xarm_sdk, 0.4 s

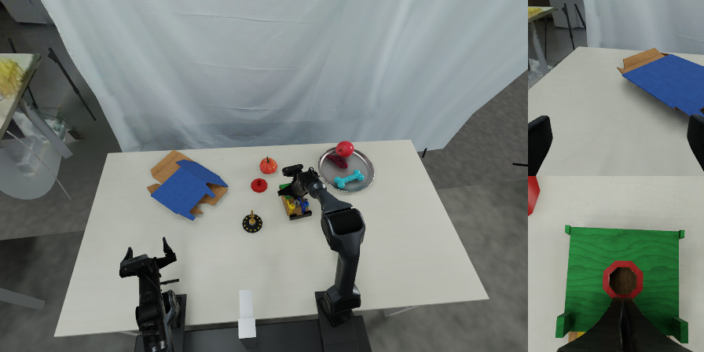R 430 -180 62, 31 7 -95, 22 -98 0, 0. L 170 334 170, 92 30 -25, 31 -95 -2, 100. Camera -149 -11 1054, 56 -4 -83, -3 -100 3
right.set_servo_cartesian([430.0, -180.5, 62.2, 179.8, -18.5, 12.8])
right.set_gripper_position(0)
left.set_servo_cartesian([169.9, 333.7, 170.5, -174.8, -75.2, 13.0])
left.set_gripper_position(850)

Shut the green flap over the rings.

right.set_servo_cartesian([429.7, -180.1, 53.0, 180.0, -17.6, 12.8])
left.set_servo_cartesian([170.0, 333.5, 170.7, -175.2, -75.2, 13.3])
